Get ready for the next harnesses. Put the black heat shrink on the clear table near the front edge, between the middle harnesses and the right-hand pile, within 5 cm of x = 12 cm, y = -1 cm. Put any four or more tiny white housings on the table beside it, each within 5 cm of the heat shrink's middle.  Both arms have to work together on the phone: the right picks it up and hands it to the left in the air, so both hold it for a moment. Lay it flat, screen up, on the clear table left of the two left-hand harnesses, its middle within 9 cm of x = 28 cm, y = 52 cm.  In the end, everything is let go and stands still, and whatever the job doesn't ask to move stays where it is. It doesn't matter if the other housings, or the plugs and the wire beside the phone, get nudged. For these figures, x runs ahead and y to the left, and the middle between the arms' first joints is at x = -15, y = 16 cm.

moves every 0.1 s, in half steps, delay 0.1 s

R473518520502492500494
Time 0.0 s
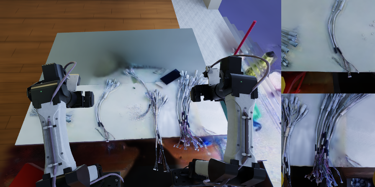C556 R569651350497589545600500506094 L432651343497589545600501505094

R447536543504484503494
R414556567504476503490
R396570578501474504492
R387580585501472504488
R387584585501474504491
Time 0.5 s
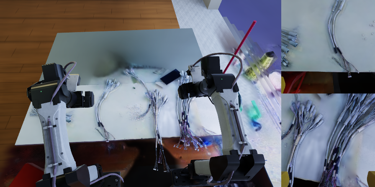C556 R554661363488587548597500524080 L432651343497589545600501505094

R387582583501472504488
R387580583501472504492
R385582583501470504488
R381582582501466504491
R379576584503464505488
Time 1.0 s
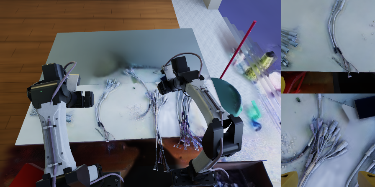C556 R531680382477586546590500544060 L432652343497589545600501505094

R374562591507462507492
R371548597511462508488
R369548599513460510492
R373556595513460508490
R380562592511462508493
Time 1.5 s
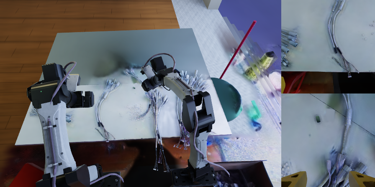C556 R507699401465584541577501564042 L432652343497589545600501505094

R396572582509468507493
R409580576509474507500
R431570557507482507500
R449556543507488507500
R464520525507492507500
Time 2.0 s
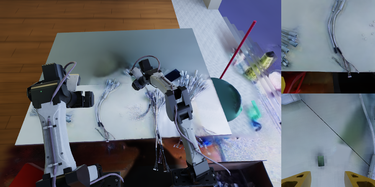C556 R491719416458583536566501575034 L432652343497589545600501505094

R473492516507494507500
R476478511507496505500
R478478511507496505500
R479482509505496505500
R479482509505496505500
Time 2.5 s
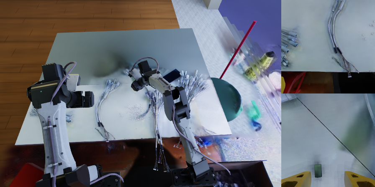C556 R490722418457583536565501576034 L432652343497589545600501505094

R483488506503498505500
R490502499
R496506499
R500506500
hold
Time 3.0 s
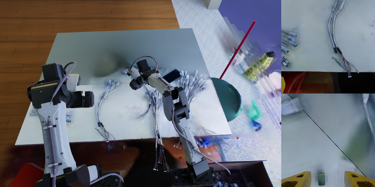C556 R487720419454581537564500577034 L432652343497589545600501505094

hold
hold
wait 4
R501500496
R503502490
R504508484
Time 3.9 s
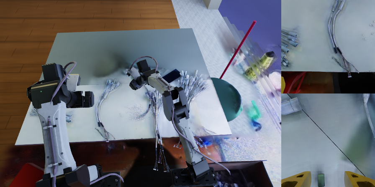C556 R487720419454580538564500577034 L432652343497589545600501505094

R508512475
R506500475
R503488476
R501476476
R501470476
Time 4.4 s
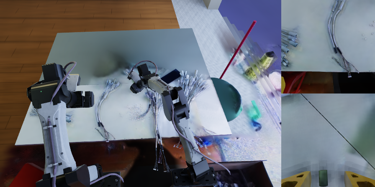C556 R488727416455582536564501577034 L432652343497589545600501505094

R501472476
R503478480
R500500500500500500500
R500500500
hold
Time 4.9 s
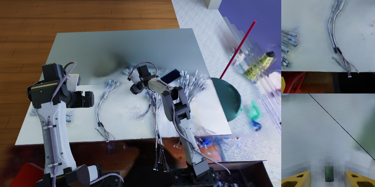C556 R488727415454581537563501577034 L432652343497589545600501505094

hold
R501502496
R503506492
R504510488
R504516484
R507520479
R507522479
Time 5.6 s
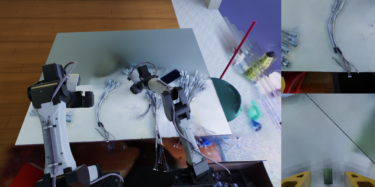C556 R487727416453580538563500577034 L432652343497589545600501505094

R507526477494502497500
R500500500500500500500
R500500500
hold
hold
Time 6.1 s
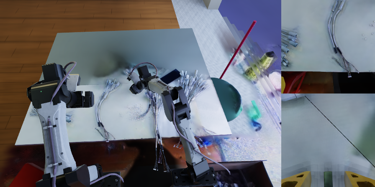C556 R487726416452578539563499578034 L432652343497589545600501505094

R500506498
R503506496
R500506498
R500504498
R500504498500500500466
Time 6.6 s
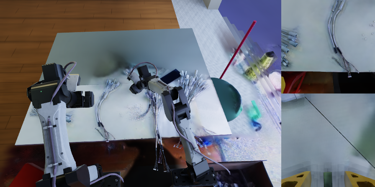C556 R487726416452579539563500578034 L432652343497589545600501505094

R500502500502500500466
R502502500500500500489
R502502500500500500493
R502500500500500500493
R502502498500500500493
R500478498
R502454498
R505418497
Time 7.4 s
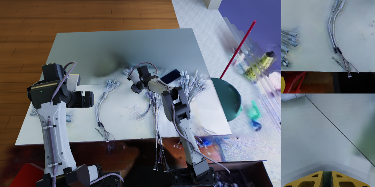C556 R487727416453579538563500578007 L432652343497589545600501505094

R504384499504502503493
R535374469510512503493
R563368438515524506493
R596390406514534504493
R612424395508540503493
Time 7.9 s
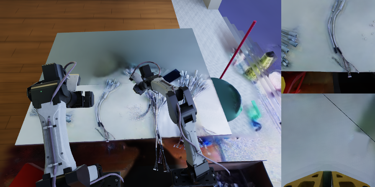C556 R492717406455581538566501575007 L432652343497589545600501505094

R621460388502544500493
R629478387498546498493
R629476389500546498493
R625470390504546501493
R624468392506546501493
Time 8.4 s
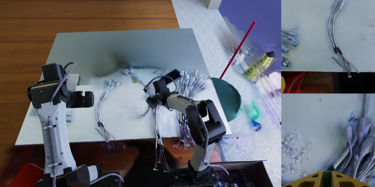C556 R514713379465582546581502558007 L432652343497589545600501505094

R624474392506546501493
R620486394506546499493
R618500391504546499493
R595542414500536498493
R573576442500530498493
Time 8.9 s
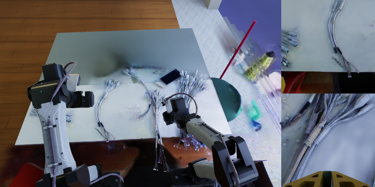C556 R536711356478581555593501536007 L432652343497589545600501505094

R545592466498518498493
R530590476496512497493
R520562485494510497493
R518540486494508497493
R517520492500508498493
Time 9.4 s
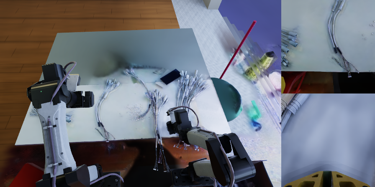C556 R541726350482581556596501529007 L432652343497589545600501505094

R515516494500508498493
R516514490498508498493
R516510490498508498493
R516510490496506497493
R516510488496506497493
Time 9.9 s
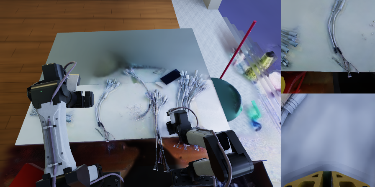C556 R541727351482580558596501529007 L432652343497589545600501505094

R516510490496506497493
R516510490496506497493
R516510490496506497493
R514510490496506497493
R512510490496504497493
R512510490
R512510490
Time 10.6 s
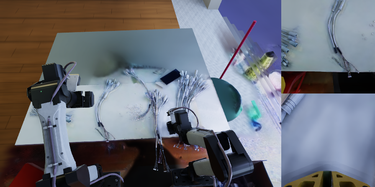C556 R542727351482580558596501527007 L432652343497589545600501505094

R510510489
R510510489497502495514
R508510489497502495514
R508510489497502495511
R508510489
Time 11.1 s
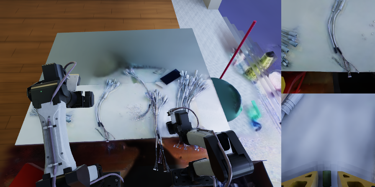C556 R542727351483579558596501527019 L432652343497589545600501505094

R508510489
R508510489
R508486489
R507460491
R498428502
R484400526506498501500
R436390570504488501500
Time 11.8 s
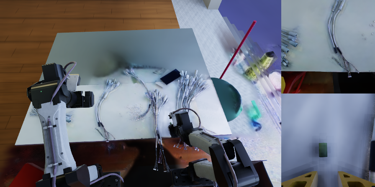C556 R545726344488586549597499525020 L432652343497589545600501505094

R393396598498478498500
R364430604487472494500
R357456597481472491500
R355468597479472491500
R351468598479472491500
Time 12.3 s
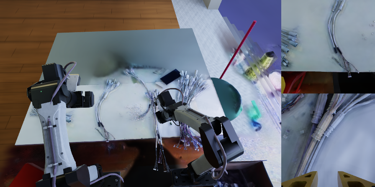C556 R526716358490595530592497540020 L432652343497589545600501505094

R351468596481472493500
R352470590482470497500
R377472574488474500500
R399476556493476505500
R430476535499482508500
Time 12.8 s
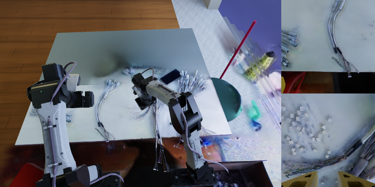C556 R504715373499600509585496553020 L432652343497589545600501505094

R449478521504486513500
R460478509504490513500
R463480505503490510500
R465480505503490510500
R465480507505490511500
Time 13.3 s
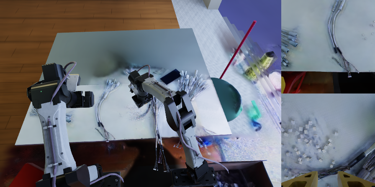C556 R500715376498600508583497555020 L432652343497589545600501505094

R471486502503492508500
R482492499501494506500
R490494503
R495496503
R497498504
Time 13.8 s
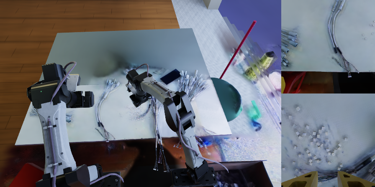C556 R497713376494599508581500559020 L432652343497589545600501505094

hold
hold
hold
R483512477495502495512
R465524451491504491512
R448540426486506488519
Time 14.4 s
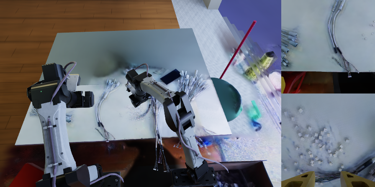C556 R495713375494599508580500560028 L432652343497589545600501505094

R443550415482510483513
R465560434484514486509
R483564461491516491500
R502546484495514493500
R514536490495512493500
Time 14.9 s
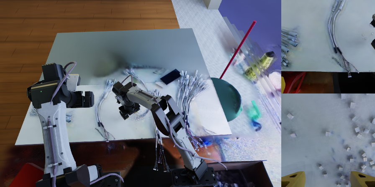C556 R483723362499600500580501560047 L432652343497589545600501505094

R519532491495510493500
R519532491497508494500
R521530491495508493500
R522528489495506493500
R519524491495506493500
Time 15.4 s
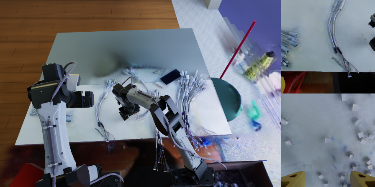C556 R483726362499600500581501559047 L432652343497589545600501505094

R519522491495506493500
R521518491495506493500
R519518491495506493500
R519518491495506493500
R519516491495506493500
R517516492497506494500
R513510494499504496500
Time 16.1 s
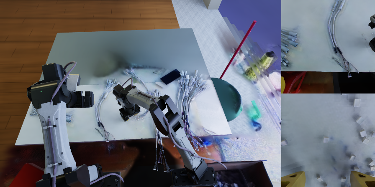C556 R484727361500600498582501558047 L432652343497589545600501505094

R508504497
R508504497
R506504497
R506504497501500496460
R508504497501500496460
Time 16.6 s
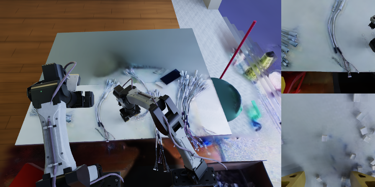C556 R484728361501600498582500557036 L432652343497589545600501505094

R506504499498500498482
R504500499
R504502499
hold
R502476498
R502452498
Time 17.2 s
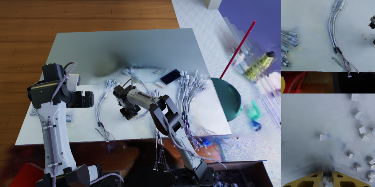C556 R484728361502600498582500557009 L432652343497589545600501505094

R512424498502502500500
R511398510509506507500
R557402500511514510500
R600408494516522512500
R636428479513528510500
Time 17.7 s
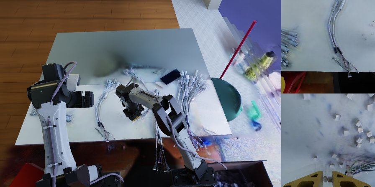C556 R493722356506600493584499553008 L432652343497589545600501505094

R645450472511530508500
R644466468509530505500
R644470466509528505500
R629490472509524505500
R614514478509518505500
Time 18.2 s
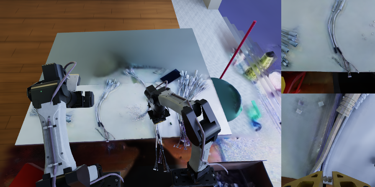C556 R526718348503600493595499531008 L432652343497589545600501505094

R571536486508508503500
R537546493506500503500
R510526503508494503500
R503512505506492501500
R501502504504494501500
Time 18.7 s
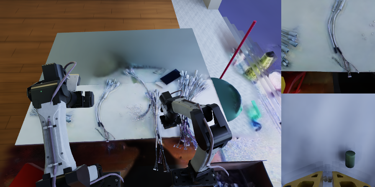C556 R538726344501600496597500523008 L432652343497589545600501505094

R501498506
R501496508
R501496508
R501496508504496501511
R501496508504496501511
